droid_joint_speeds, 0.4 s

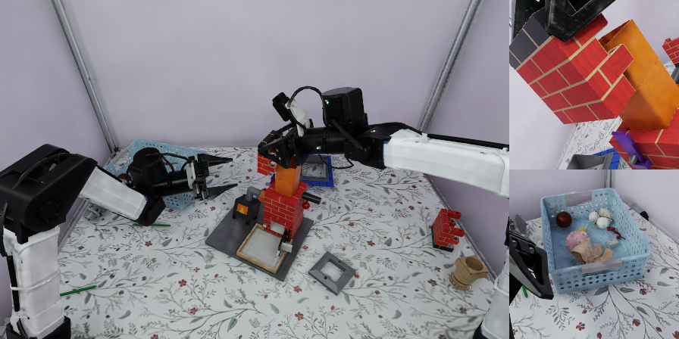R joints 38 104 85 -4 -23 -8, 388 -12 281, 44 83 -35, 88 -47 -1, 74. L joints -24 114 51 69 55 32, 366 88 209, 19 -98 7, -76 -20 -62, 61. Camera -184 17 678, 77 1 -64, 1 -100 -1

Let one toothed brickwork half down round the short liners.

[0.00, 0.00, 0.00, 0.00, 0.00, 0.00, 0.35, 0.00, 0.00, 0.00, 0.00, 0.00, 0.00, 0.33]
